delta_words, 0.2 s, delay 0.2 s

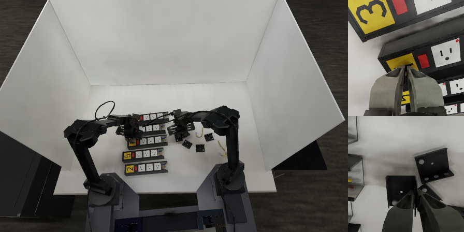R 19 1013 442, 1 100 -2, 97 0 24, 1. L -266 1014 406, -4 99 -16, 97 0 -24, 0. Camera 1071, -2 87 49, 100 2 0

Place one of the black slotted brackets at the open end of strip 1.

R left 36 down 29 near 7 tipaway 1 cw 7 close 1 L left 1 down 3 near 1 tipaway 0
